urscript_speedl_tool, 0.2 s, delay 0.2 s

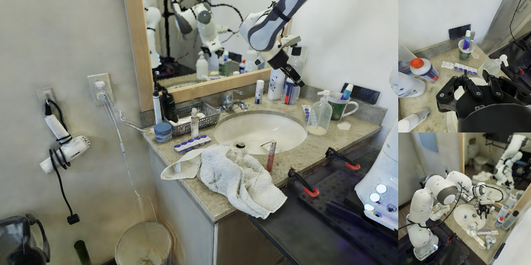R 419 332 958, 72 69 -11, -5 -11 -99, 51. Camera 503, -1 51 86, 100 1 0

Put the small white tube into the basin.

speedl(in_tool([-0.122, 0.036, -0.073, 0.00, -0.43, -0.12]), a=5)
rq_move(108)
